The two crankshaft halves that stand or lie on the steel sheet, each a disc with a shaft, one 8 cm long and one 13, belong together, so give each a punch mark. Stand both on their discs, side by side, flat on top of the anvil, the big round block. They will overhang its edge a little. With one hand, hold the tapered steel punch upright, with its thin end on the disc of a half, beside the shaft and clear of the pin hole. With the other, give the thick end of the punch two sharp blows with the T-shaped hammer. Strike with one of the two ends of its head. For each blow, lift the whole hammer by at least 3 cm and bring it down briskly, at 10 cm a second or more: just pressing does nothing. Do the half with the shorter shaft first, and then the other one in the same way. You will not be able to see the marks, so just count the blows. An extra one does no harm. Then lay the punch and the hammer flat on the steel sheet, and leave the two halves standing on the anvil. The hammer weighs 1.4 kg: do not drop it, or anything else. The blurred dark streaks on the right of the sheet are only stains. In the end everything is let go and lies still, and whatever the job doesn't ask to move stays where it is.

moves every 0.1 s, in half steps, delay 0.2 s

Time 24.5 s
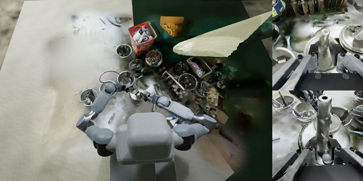C570 R509804352436563544557501582022e631739268 L497809369573564525532500405022e403750269

R499510490498500501507 L496514493499500502507
R499510490 L496512493
R502508493 L496508495
R501506498 L497506497
R501504498 L499504498
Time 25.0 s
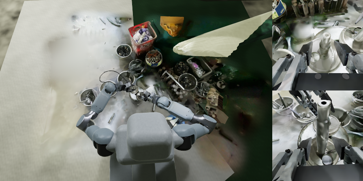C570 R509803352436563545558501582046e631739268 L497808370573564525532500405046e403750269

R510494493500500500510 L486490494500500500506
R519482486500500500510 L472476489500500500506
R528470482498506499507 L459466487505510505505
R533462478496512499500 L458464485511522509500
R537472477491518498500e528462488 L457474481516526512500
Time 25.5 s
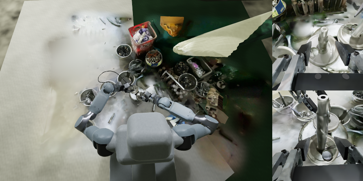C570 R512802350437564545559501581055e634736266 L493806367572565524531500405051e400747267

R540484480489522497500e523466491 L462484476516528514500
R541500482489522497500 L463498467517530516500
R541508484489524497500 L463500467517530516500
R543520490489526497500 L464510460517530516500
R540524493491524496500 L465514458517530516500
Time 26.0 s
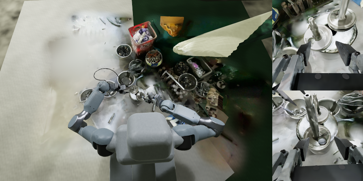C570 R522799346446569549572506570056e639730262 L483802362569570516508515401052e393740267

R538530495491522498500e504490501 L466520454515530516500
R534532494489522499500e504490507 L467526451515530516500
R539540499489522497500 L467530449515530515500
R536538502491522496500 L467530449515530515500
R534542501491522496500 L467530451516528514500
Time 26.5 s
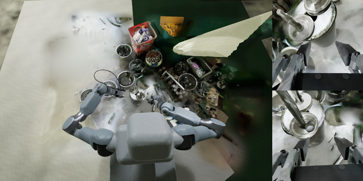C570 R534807343461576552586511549056e639729260 L472808350561579509475530408052e387733263

R530542502491520498500 L471530450516528514500
R532544503491520498500 L470532446514530513500
R533544505491522496500e490514507 L471532448512530513500
R531544506489522497500e487518512 L467532449512528513500
R527544507491520496500 L471530450513528511500
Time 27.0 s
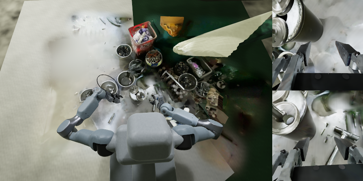C570 R543819343473581551594512531056e637734259 L463816338551586506447537423052e382727256

R528544511491522496500 L469532449512528511500
R527544509491522496500 L468532447512528511500
R528544511490522495500 L469530449512530511500
R527546509488522495500 L468530447510530512500
R525546514491520496500 L469530449512528511500
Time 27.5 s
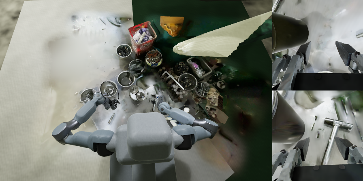C570 R550830344486587547599510511056e632740260 L453825326542591504425537445052e378721250

R528544517493522496500 L468530447512528511500
R525546516490522495500 L468530445510530512500
R524546518488522495500 L468528447510530512500
R523544521491522496500 L468530447510530512500
R521546521490522495500 L470530446510532512500
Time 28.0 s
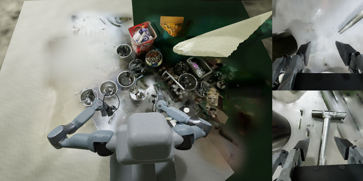C570 R556843345498592539599506491056e625748262 L443833314531595505409531472052e375715244

R516540518491520496500 L471532448510532512500e490468495
R510532520493518498500 L471532450512532511500e493470496
R508516514497510497500 L470532454512532511500
R502502508 L475530457510530512500
R502496506 L488518472504518507500
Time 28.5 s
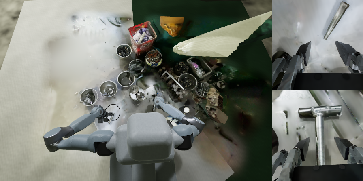C570 R560853348506595531597502475056e617754265 L433841302521597509402521504052e373708242

R500498506 L493518477505516505500
R500498506 L487520483510522507500
R500496506 L490520474506518507500
R499498502 L495518483506516507500
L497518488506518507500
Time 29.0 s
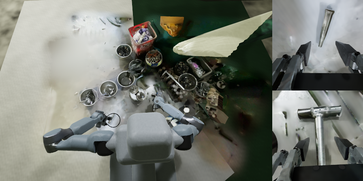C570 R560853348507595531597501474056e616755266 L429847296515598513404511525052e373707240

L501518489505514505500
L498514492505512503500
L498510494502508501500
L501510496503508503500
L504514499505512505500
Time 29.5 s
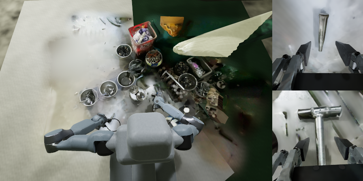C570 R560853348507595531597501474056e616755266 L427851294511598516408504538052e373708240

L503516497505512505500
L501510498503506503500
hold
hold
hold
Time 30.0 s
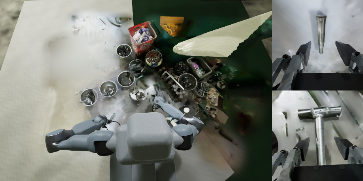C570 R560853348507595531597501474056e616755266 L427853294509598519411500545052e374710240

R502516506 L505516503
R503530510 L505532505
R509550510 L504550505
R510562512500498500500 L502558506
R512562511 L502556506
R513554509 L500550506
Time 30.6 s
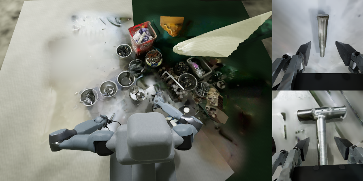C570 R560860351506595532597503475056e614756267 L428860294509598519411500545052e376716241

R507532504 L499530504
R507520502 L499516504
R505516503 L500514506
R504512501498498499460 L502508506499498498460
R502506499498498499460 L499502502499498498460
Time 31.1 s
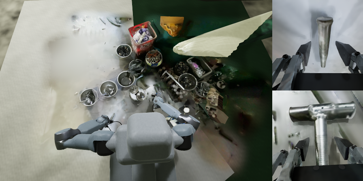C570 R561869353506595532597502475056e610758269 L428869295509598519411500545052e378723242

R500502500500500500460 L499500504500500500460
R501504496500500500475 L499500504500500500478
R505504496499500498480 L501498504500500500483
R503504497499500498480 L501498504502500499483
R503504495499500498480 L501498504502500499483
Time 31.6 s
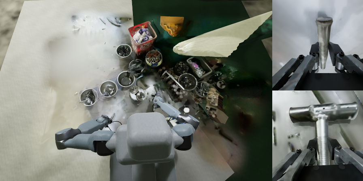C570 R561869354506595532597502475021e610758270 L428870295509598518410500544018e379724243

R505492495 L501488502
R503482497 L500478500
R502464499 L501464502
R496448507 L503454503
R494458516 L504468505
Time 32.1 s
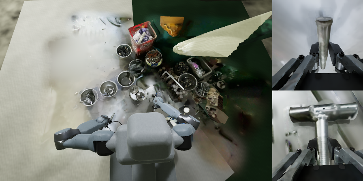C570 R562868352507595530597500475021e611758269 L428868295509598519410500545018e378722242

R492476517 L505486505
R497488511 L503496503
R497488511 L501498504
R497488511 L499498504
R498488513 L499498504
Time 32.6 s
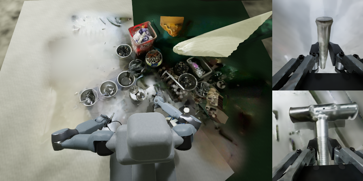C570 R562864352507595530597500475021e612757269 L429863295510598519411500545018e377719242

R499490511
R500492508
R498494507
R499496504
hold
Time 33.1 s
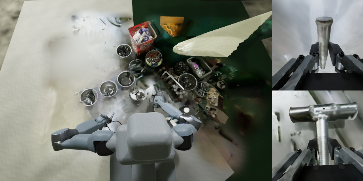C570 R562863352507595531597501475021e613757269 L428863295510598519410500545018e376718242

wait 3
R501476502 L502478499496494495490
R501450502502498499490 L502458499493488490490
R496428509513486494490 L507442509491482484490
R492422509521476492490 L514436513488476479490
R487426504522474490490 L520436517489474476490
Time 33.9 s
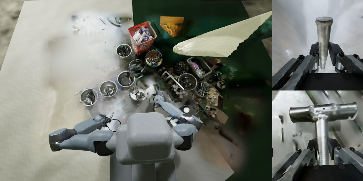C570 R562856354508594533597500477021e615755268 L429857295514598516408507538018e375714241

R484432501520474490490 L521440523490474478490
R481434507523474491490 L527448523490474478490
R484436511523474491490 L531450527491474476490
R482440511523474491490 L531454527491474476490
R479442514523474491490 L529458529490474478490
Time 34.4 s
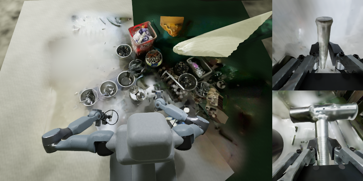C570 R560836358506584554600493499021e624748267 L435842300531594511405530512018e373705240

R476442517523476491490 L532462532490474478490
R477440521524476491490 L533464534490472478490
R475442522524474491490 L533464534489472476490
R474442520524474491490 L535466536489474476490
R472444518524476489490 L536468538489474476490
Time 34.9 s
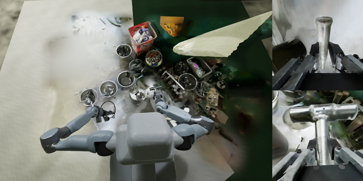C570 R555821363499571570597483519021e629742266 L444831307548587512414549484018e372704240

R468444520524476489490 L538468537490474478490
R466444518524476489490 L536468538488474479490
R468444518524476489490 L536466540489474476490
R467444516524476489490 L534468540489474476490
R465442516524476489490 L534470538487474477490
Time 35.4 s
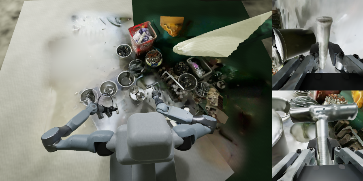C570 R547807368488556582588468535021e633737268 L453822316562577516433562459018e373706241

R463442515526478488490 L534468540487474477490
R462442513526478488490 L534466540487476477490e502508516
R459444510526476488490 L532466541487476475490e502508516
R461442509526478488490 L532470539487476475490
R461440509526478488490 L531472535485476477490
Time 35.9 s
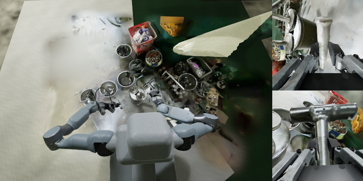C570 R538794371474541588574450545021e634733271 L462813327572565524460567438018e373709243

R459440508525478487490 L533470534485476475490
R459442508525478487490e500496506 L534468538485476475490
R458442506525478487490e500496506 L532468539485476475490
R462442505528480488490 L530466539487476475490
R462442505528480488490 L529468537487476475490
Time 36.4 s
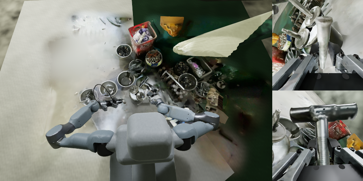C570 R527782372460527587556432547021e635730273 L470805336579552533492562422018e375713246

R459448503525478487490 L531472535485476475490
R461450503525480487490 L531472535485478475490
R462450505528480488490 L533470534487478475490
R461452503528478488490 L531472535487476475490
R463456502527478486490 L532476532486476473490
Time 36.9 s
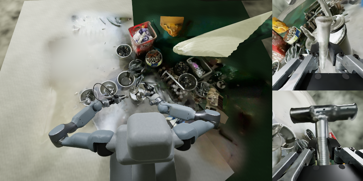C570 R516770371446515583537416540021e636727277 L476798346580540545522549416018e376717247

R466458504527480486490 L530478533486476473490
R466462506526480488490 L528482532487476475490
R466464506526478488490 L530484531487476475490
R466470506526478488490 L531488529485476475490
R469474507526478488490 L529492529485476475490
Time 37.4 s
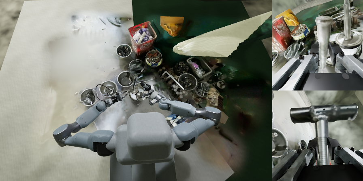C570 R506762370431507572518405527021e635724281 L483793355576529558551529419018e379724248

R472482510524478489490 L527496528487476475490
R479486512522482490490 L526500524490478478490
R487488512517488495490e492506509 L518502513492484486490
R488492510513490496490e491508507 L513506509495490491490
R491494511512492499490 L509508508498492492490e517526493
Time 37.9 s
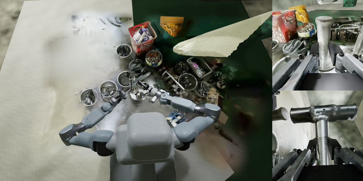C570 R499760370419504558502401510021e634722286 L488793362568524570570507429018e383732248

R491494513510492499490 L506512507498494492490e516526491
R491490513510492499490 L504512507498494492490
R495494510509496502490 L502510506499496496490
R498500507 L501510502
R499500504 L500510500
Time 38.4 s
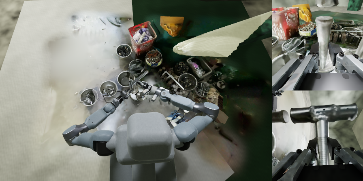C570 R497762371414504551497400502021e632723288 L490796364565522573574501433018e387737247

R499496502 L500510500
R499490502 L498510499
R499486502 L498510499
R497488503 L498510499
R499492502 L498510499
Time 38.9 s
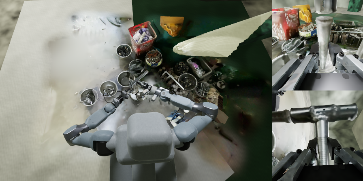C570 R497763371414503551497400501021e632724289 L491796365565521573575501434018e387738248

R501494502 L498508499
R501496504 L497508497
R501496504 L498508499
R505452505 L498508499
R508408506 L498508499
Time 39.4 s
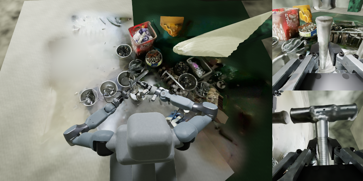C570 R497762372414502551498400501021e632724289 L491795365565521573575501434018e387738248

R502430506 L498508499
R494480500 L498508499
R496552493 L498508499
R501578496 L498508499
R501586498 L497508497
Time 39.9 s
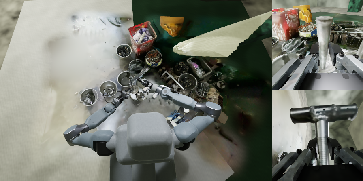C570 R497752373414500551500400499021e634721288 L491795365565521573575501434018e387738248

R499582498 L497508497
R499512498e499514490 L498508499
R501444496e518486482 L498508499
R501414496 L498508499
R493404498 L498508499
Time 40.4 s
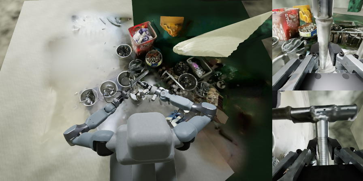C570 R498764373414502552498400501021e631726288 L491795365565520573575501434018e387738248

R493454498 L498508499
R497502497 L498508499
R499550496 L498508499
R499574496 L498508499
R499586496 L498508499
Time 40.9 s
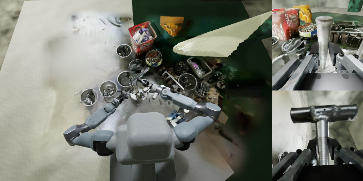C570 R498752373414501551499400500021e634722287 L491796365565520573575501434018e387738248

R501582498 L498508499
R501552498e488526493 L498508499
R501488498e507502488 L498508499
R501450496 L498508499
R499438496 L497508497
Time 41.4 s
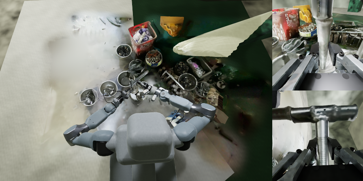C570 R497766373414500551500400500021e630728287 L491796365565520573575501434018e387738248

R493436498 L498508499
R495468497 L499508498
R499492498 L497508497
L497508497
L498508499
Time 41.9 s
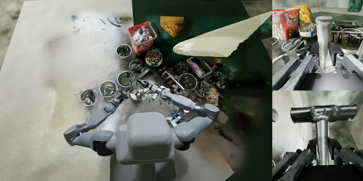C570 R498756373414501551499400501021e633725286 L491795365565520573575501434018e387738248

L498508499
L497508497
L497508497
L498508499
R501480496 L500482494
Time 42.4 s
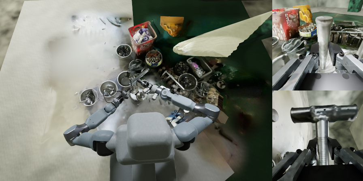C570 R498756373414501551499400501021e633724285 L491796365565520573575501434018e387738247

R502460491 L502458491
R509438474 L514432475
R518428460 L531408462504500499490
R523452448 L542426451
R524474445 L543448446505502496490
R528508446 L541482449
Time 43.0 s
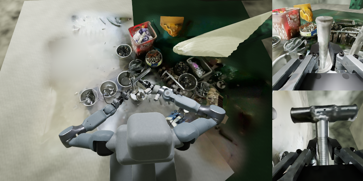C570 R501745367414502552498400501021e638718281 L492787359563524574576502435018e383732245

R531532448499500498490 L544502450
R531554456 L545518460
R527556465 L539520470501504496490
R519542480 L524514483
R518540491 L519510494e516524491
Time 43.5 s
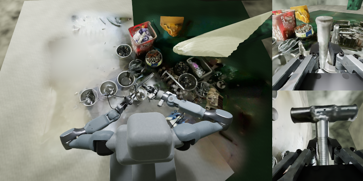C570 R508748355414501551498400500021e644712273 L501788348563523574575503434018e384734242

R517536495 L522510498e521528492
R517538495 L521510500
R515534496499500498490e499512490 L515504502
R509526495e499512490 L515498500
R504520499 L511496501
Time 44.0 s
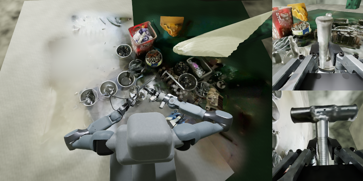C570 R512756354414502551497400500021e644713271 L505795346564524573575502434018e388740240

R501516498 L507498502
R499518498 L504502501
R499514498 L504500499
R501516496 L504504499
R501518496 L504508499
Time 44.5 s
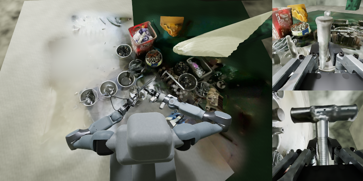C570 R513759354414502551497400499021e643715270 L506795346564522574575502434018e389742241

R499518496 L503508497
R499512496 L501508496
R499506496 L501508496
R501506496 L501508496
R501506496 L501508496
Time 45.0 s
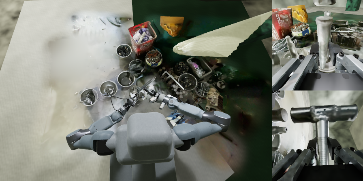C570 R513761354414502552497400500021e643716270 L506795346564521574575502434018e390742241

R499506496 L501508496
R499504498 L501508496
L501508496
L501508496
L501508496
R500458500 L501508496
R498416501 L501508496
R494434502 L501508496
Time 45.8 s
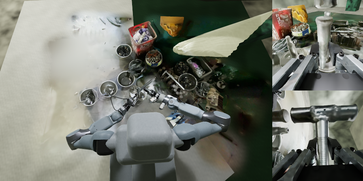C570 R513762353414503552497400501021e643716270 L506795346564521574575502434018e390742241

R492480500505498503490 L501508496
R499546498 L501508496
R504570501 L501508496
R502578501 L501508496
R503578503 L501508496
